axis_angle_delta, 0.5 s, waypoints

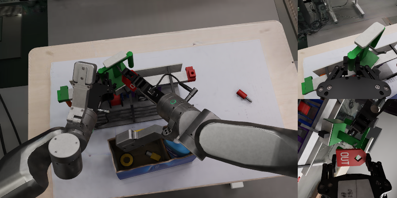R 488 -22 335, 71 45 -54, 29 51 81, 56. L 526 60 297, 86 -28 -43, -31 -95 0, 14. Camera 175 -16 1030, 35 -5 -93, -13 -99 0

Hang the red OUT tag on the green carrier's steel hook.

right position: 1.1 1.1 -0.6; rotation: -0.23 -0.66 0.72 1.0; gripper: 1.6
left position: 0.0 0.0 -0.1; rotation: -0.11 -0.98 0.17 0.7; gripper: 0.0
